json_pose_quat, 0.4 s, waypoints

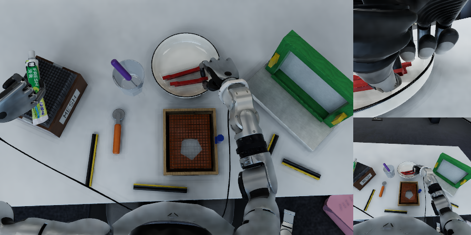R 404 -60 34, -1 47 -88, -98 -17 -8, 7, tips 9 -82 132, 6 -102 132, 13 -74 87, 27 -78 83, 40 -81 75. L 326 339 169, 79 18 -59, 25 -97 3, 54, tips -9 62 136, -10 131 133, 5 79 82, 19 82 79, 34 82 75. Camera 61 -6 947, 25 1 -97, 4 -100 0
{"right": {"position": [0.404, -0.060, 0.034], "rotation": [0.185, -0.749, 0.617, 0.155], "gripper": 0.007, "thumb": [0.009, -0.082, 0.132], "index": [0.006, -0.102, 0.132], "middle": [0.013, -0.074, 0.087], "ring": [0.027, -0.078, 0.083], "little": [0.040, -0.081, 0.075]}, "left": {"position": [0.326, 0.339, 0.169], "rotation": [0.042, -0.883, -0.118, -0.453], "gripper": 0.054, "thumb": [-0.009, 0.062, 0.136], "index": [-0.010, 0.131, 0.133], "middle": [0.005, 0.079, 0.082], "ring": [0.019, 0.082, 0.079], "little": [0.034, 0.082, 0.075]}}

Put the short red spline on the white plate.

{"right": {"position": [0.405, -0.057, 0.032], "rotation": [0.191, -0.751, 0.611, 0.159], "gripper": 0.000, "thumb": [0.009, -0.081, 0.132]}, "left": {"position": [0.326, 0.338, 0.169], "rotation": [0.041, -0.883, -0.118, -0.453], "gripper": 0.058}}
